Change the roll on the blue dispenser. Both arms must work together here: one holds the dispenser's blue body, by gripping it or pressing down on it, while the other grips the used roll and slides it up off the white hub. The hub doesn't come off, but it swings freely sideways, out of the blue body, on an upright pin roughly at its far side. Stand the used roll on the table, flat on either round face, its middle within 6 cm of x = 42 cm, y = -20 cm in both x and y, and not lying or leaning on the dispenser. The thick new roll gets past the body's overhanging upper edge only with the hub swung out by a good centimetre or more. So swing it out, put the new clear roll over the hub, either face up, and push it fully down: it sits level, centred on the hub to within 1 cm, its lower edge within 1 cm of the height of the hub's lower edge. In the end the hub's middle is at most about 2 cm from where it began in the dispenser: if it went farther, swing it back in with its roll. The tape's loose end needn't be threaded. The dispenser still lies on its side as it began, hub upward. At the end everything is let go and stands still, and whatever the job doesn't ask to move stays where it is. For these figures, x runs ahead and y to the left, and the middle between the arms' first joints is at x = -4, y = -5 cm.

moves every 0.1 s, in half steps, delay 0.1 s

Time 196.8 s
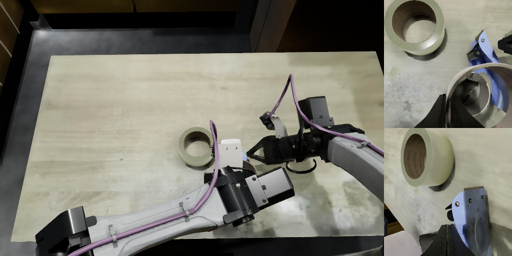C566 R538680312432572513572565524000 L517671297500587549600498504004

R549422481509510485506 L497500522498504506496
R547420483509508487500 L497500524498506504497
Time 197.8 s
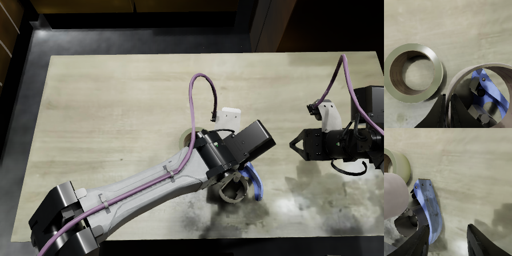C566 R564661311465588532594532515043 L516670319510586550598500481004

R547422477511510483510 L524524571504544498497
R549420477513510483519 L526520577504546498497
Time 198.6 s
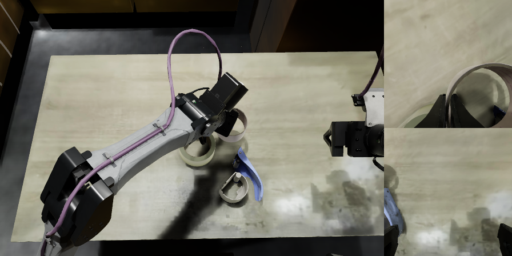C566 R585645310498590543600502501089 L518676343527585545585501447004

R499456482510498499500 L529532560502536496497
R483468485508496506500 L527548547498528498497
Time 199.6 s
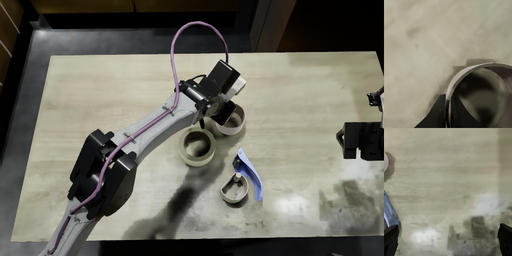C566 R585639308498588548600501502089 L521691352531588537575501434004

L509522512
R502504500 L509520512498502498497
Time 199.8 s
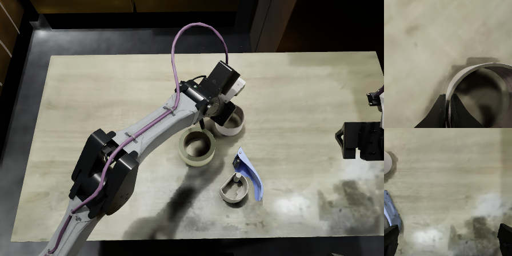C566 R585639308497588548600502502089 L521692352530588536575501434004

R502504500 L507514510
R502504500 L507508510
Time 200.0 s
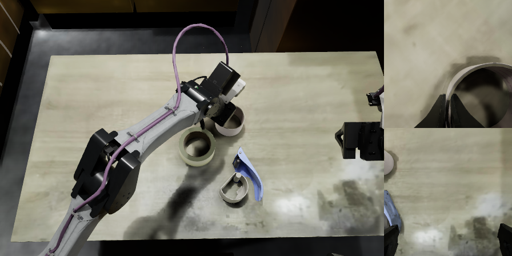C566 R585639308497588548600502502089 L521693352530588536575501434004

R502504500 L504504508
R502504500 L506504508
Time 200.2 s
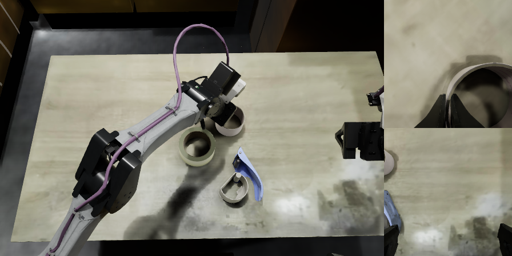C566 R585639308497588548600502502089 L521693352530589536575501434004

R502504500 L504504506
R502504500 L504504502
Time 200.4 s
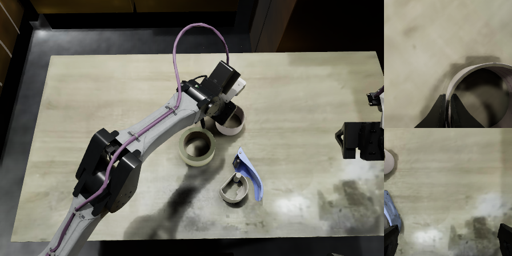C566 R585639308497588548600502502089 L521694353531588536575501434004

L504502500
L504502500
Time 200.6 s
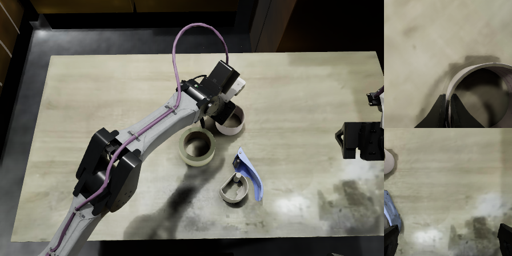C566 R585639308497588548600502502089 L521694353531588535575500433004

L504502500
hold
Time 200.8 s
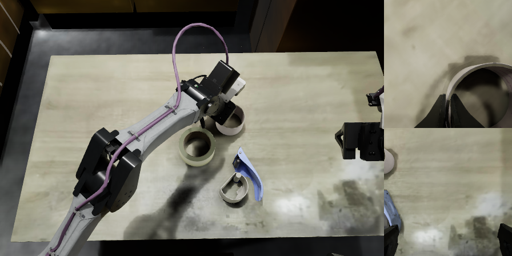C566 R585640308497588547600502502089 L522694353531588535575500433004

hold
hold
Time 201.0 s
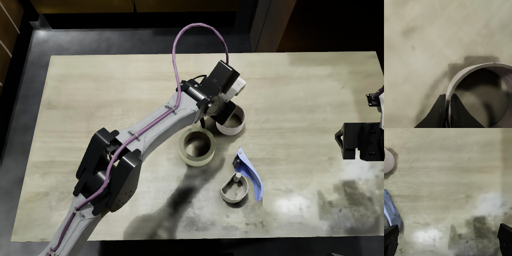C566 R585640308497588547600502502089 L522694353532588535574500433004

hold
hold
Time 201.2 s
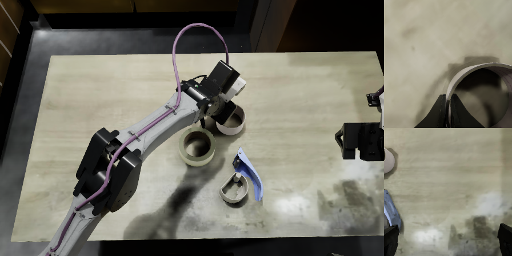C566 R585640308497588547600502502089 L522694353532588535574500433004

L500502500500500500525
L500502500500500500525
L500500498500500500517
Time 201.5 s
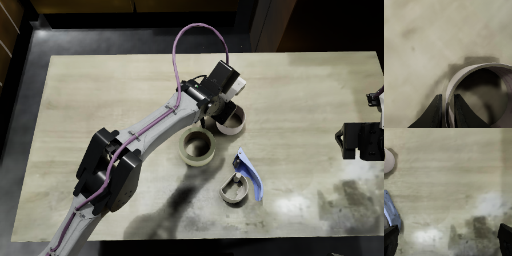C566 R585640308497588547600502502089 L522694353532588535574500433027

hold
hold
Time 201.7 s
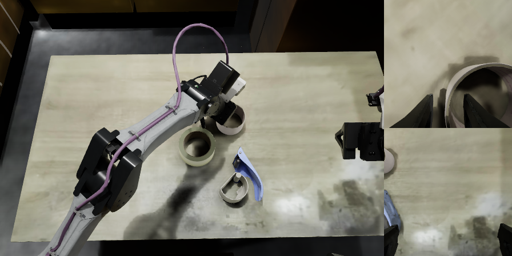C566 R585640308498588547600502502089 L522694353532588535574500433027

hold
L498466498504500496500
L498432500508500494500
L494404494510500491500
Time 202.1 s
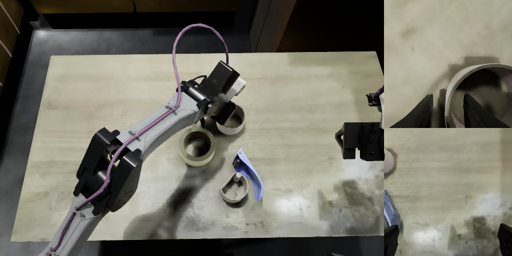C566 R585640308498588547600502502089 L522695353531588535574500433027

L492370492513500487500
L469374476510502491500
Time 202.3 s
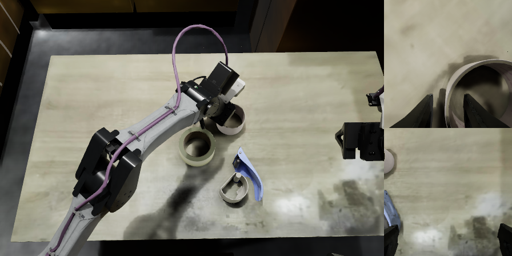C566 R585640308498588547600502502089 L521691352532588536574500433027

L448396461504502498500
L448430463
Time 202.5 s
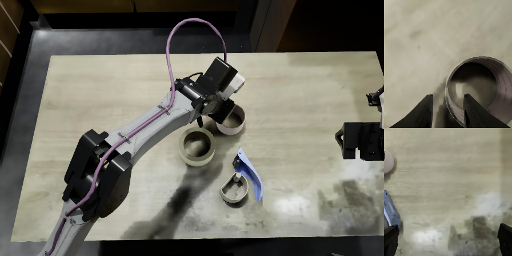C566 R585640308498588547600502502089 L518683349534587537574500433027

L440458461496502506508
L433476456492502508508
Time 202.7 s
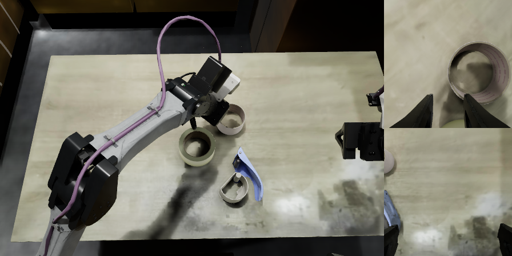C566 R585640308498588547600502502089 L514682347532588535574500433031

L429478448491504511505
L444468459494502506500
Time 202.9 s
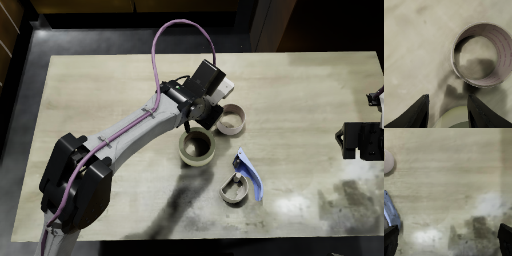C566 R585640308498588547600502502089 L509684342529591531573500432035

L454460467496502504505
L460462470498502502505
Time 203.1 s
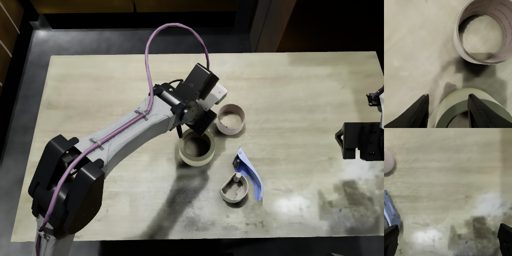C566 R585640308498588547600502502089 L506683340527591530573501432037

L458468468496502504500
L460472472496502504500
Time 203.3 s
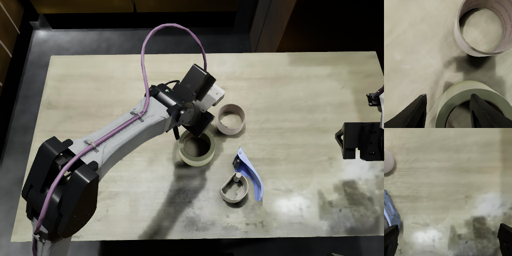C566 R585640308498588547600502502089 L503684338526592528573501431039

L467470478
L471470480498502502500
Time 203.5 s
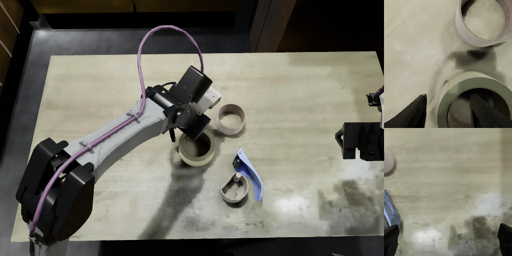C566 R585640308498588547600502502089 L501684336525593527572501431039

L473468479
L477466483500500502500
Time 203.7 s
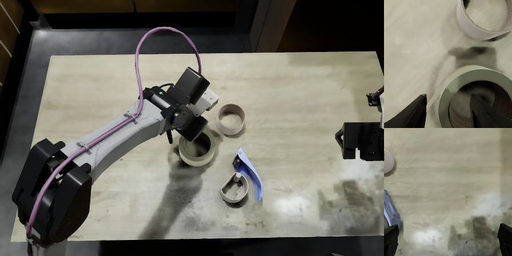C566 R585640308498588547600502502089 L499684335524594526572501431039

L475468481498500502500
L475468483
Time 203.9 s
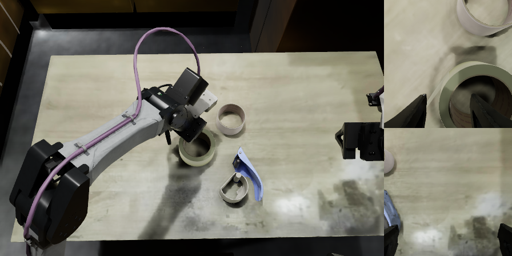C566 R585640308498588547600502502089 L499684334523594525572501431039

L477470485
L481468487
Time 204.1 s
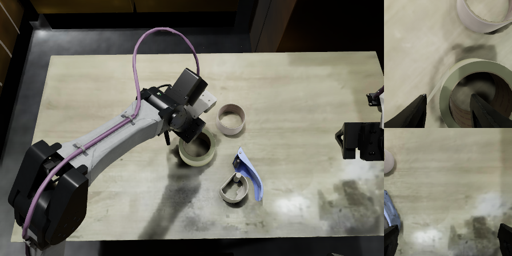C566 R585640308498588547600502502089 L497684334523594524572501430039

L485468491
L488468493
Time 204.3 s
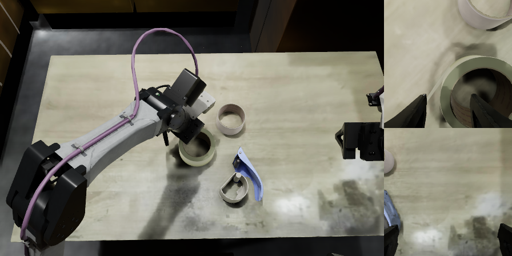C566 R585640308498588547600502502089 L497684333522594524572501430039

L488468493
L490468493
L492470494
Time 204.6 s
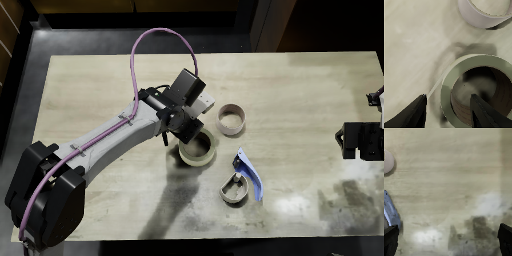C566 R585640308498588547600502502089 L496682333523594525572501431039

L496482496
L496498496
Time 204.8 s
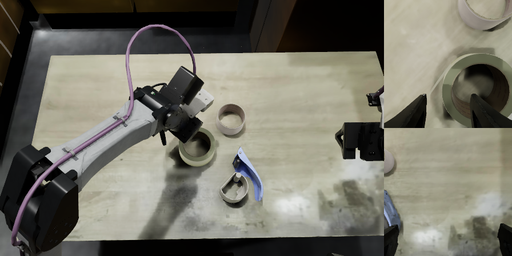C566 R585640308498588547600502502089 L496679333524594526572501431039

L498508496
L498508498
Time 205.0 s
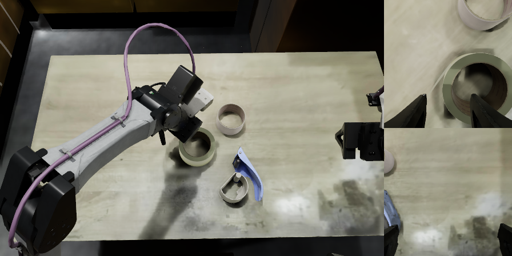C566 R585640308498588547600502502089 L496679333523594526572501431039

L500506500
L500504502
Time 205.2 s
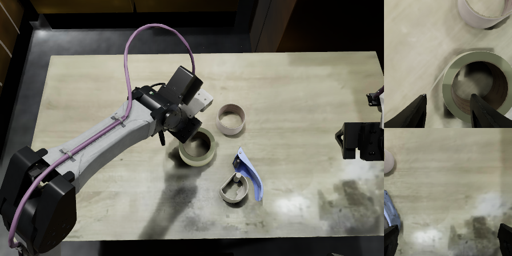C566 R585640308498588547600502502089 L496679333523594525572501431039

L500504502
L500504502
L502504500
L502504500
L502504500
L500528502494500504500
L500546504492500506500
L500554504490500507500
L500556506490500509500
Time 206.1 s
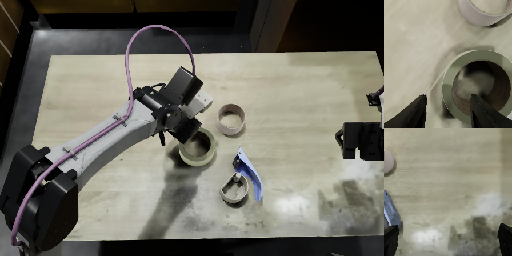C566 R585640308498588547600502502089 L495684332521595523572500431039

L502544508492500506500
L505534510494500504500
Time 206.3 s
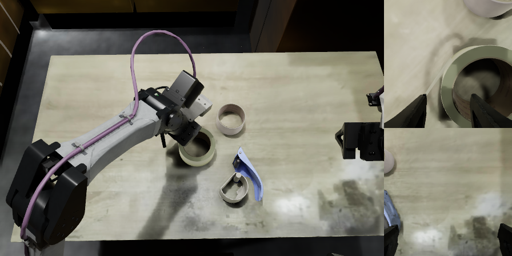C566 R585640308498588547600502502089 L495688332519596520572500431039

L505524510
L504520508
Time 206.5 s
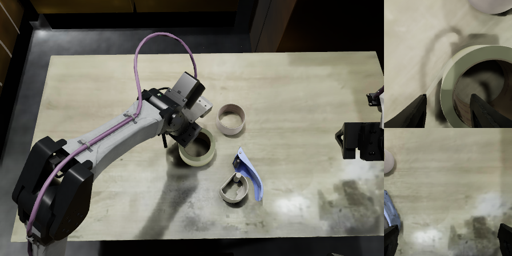C566 R585640308498588547600502502089 L495690332518597519572500431039

L504520508498500502500
L504524508496500502500
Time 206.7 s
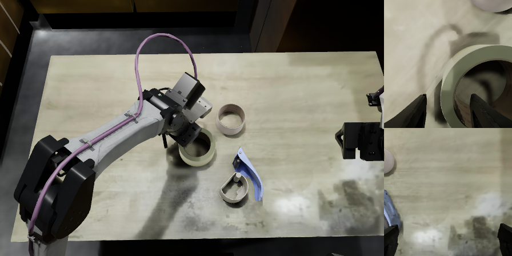C566 R585640308498588547600502502089 L495690332518597518572500431039

L504528508
L504528508496500502500
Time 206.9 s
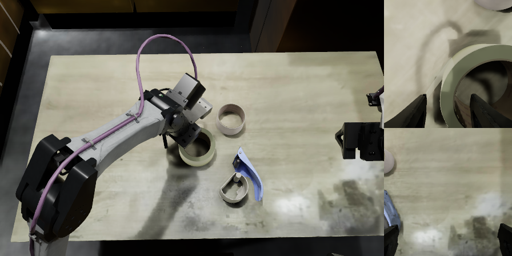C566 R585640308498588547600502502089 L495692332517597517572499431039

L505518510
L507512510
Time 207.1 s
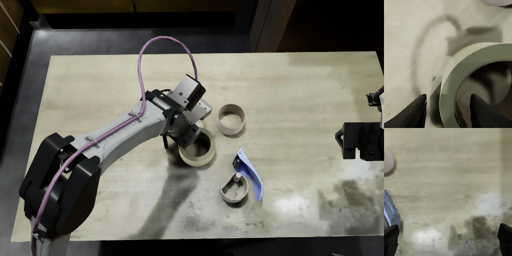C566 R585640308498588547600502502089 L494694332517597516572499431039

L507508510
L507506510
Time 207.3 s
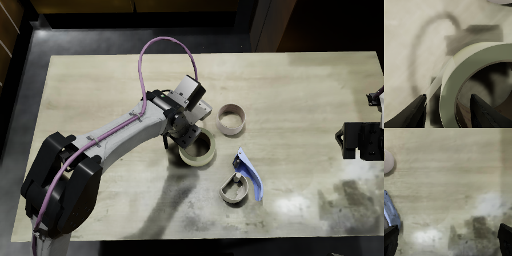C566 R585640308498588547600502502089 L494694332516597516572499431039

L507506510
L507506510
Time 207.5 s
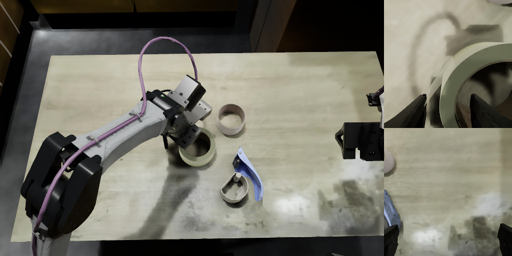C566 R585640308498588547600502502089 L495694332517597516572499431039

L504504508
L502504504
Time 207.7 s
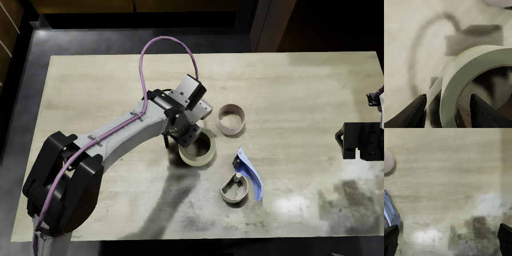C566 R585640308498588547600502502089 L495695333517597516572499431039

hold
hold
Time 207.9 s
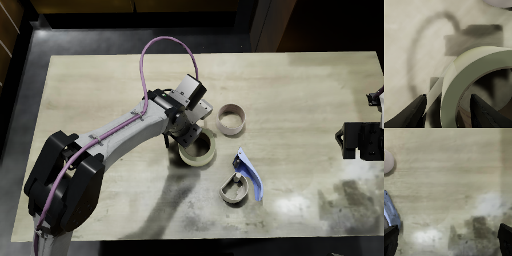C566 R585640308498588547600502502089 L495695333517597516572499431039

hold
L502500502500500500460
L502500502500500500460
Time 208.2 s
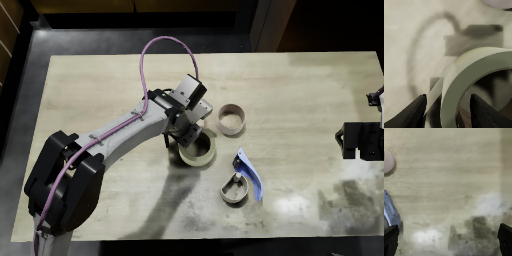C566 R585640308498588547600502502089 L495695333517597516572499431017

L500500500500500502484
L498500498500500502487
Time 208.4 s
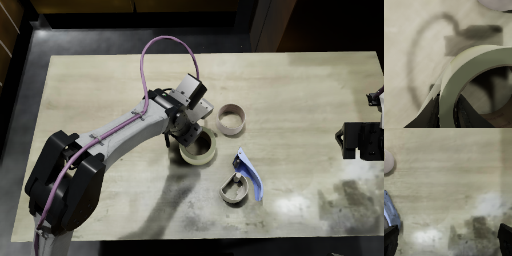C566 R585640308498588547600502502089 L496695333517597516572499430014

L498500498500500502487
L498500498500500502487
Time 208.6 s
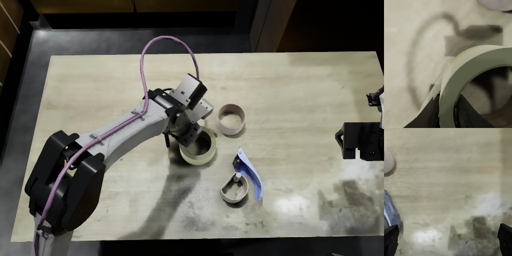C566 R585640308498588547600502502089 L496695333517597516572499430014

L498486498
L498470498
L502434494
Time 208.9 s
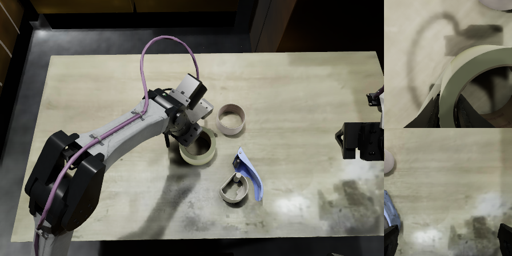C566 R585640308498588547600502502089 L495694333516597516572500430014

L508398494
L511370489
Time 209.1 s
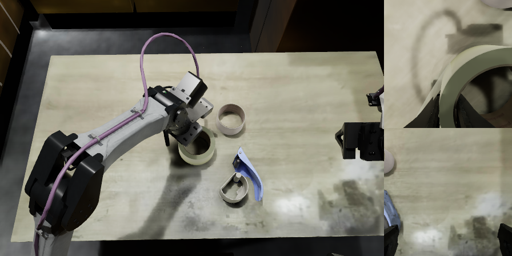C566 R585640308498588547600502502089 L495690333515598515572500430014

L511354483
L516358465504498500490
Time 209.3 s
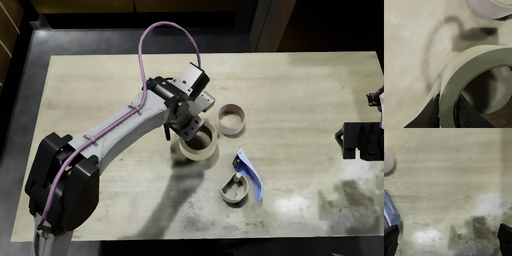C566 R585640308498588547600502502089 L496682335515598516572500430014

L521366449504496502490
L532396428508494506490
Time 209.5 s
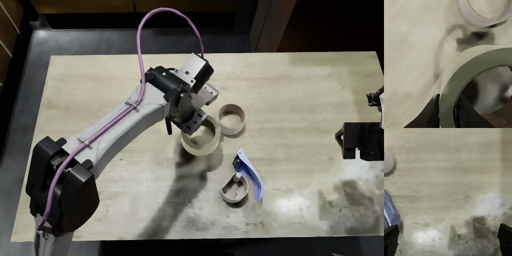C566 R585640308498588547600502502089 L499675333514598516572501431014

L539418418512490507490
L534436426514490507490
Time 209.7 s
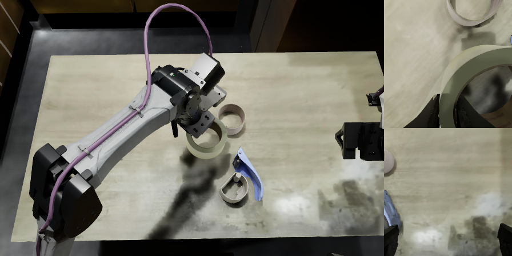C566 R585640308498588547600502502089 L503671327512598517572504430014

L534446432516486507490
L533450438520484505490
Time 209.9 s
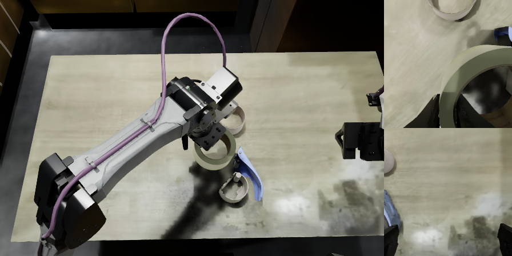C566 R585640308498588547600502502089 L508670320508598518571507430014

L535448442522482505490
L539448442524482505490
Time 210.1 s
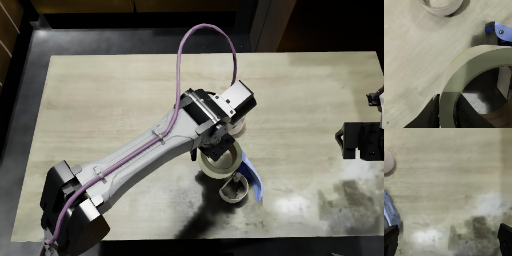C566 R585640308498588547600502502089 L511670315504597522573512432014

L545450437524482505490
L543460442524482507490
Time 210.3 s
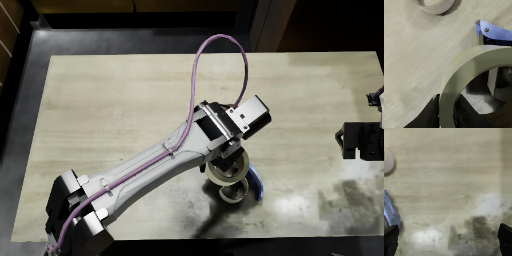C566 R585640308498588547600502502089 L515666309503596527574516434014

L522478465516482507490
L509500473513484509490
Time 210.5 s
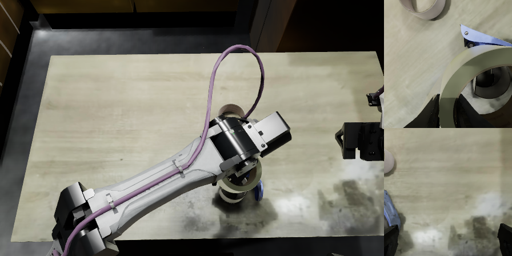C566 R585640308498588547600502502089 L521664304502595532574520436014

L503508478513484511490
L505504480515486509490
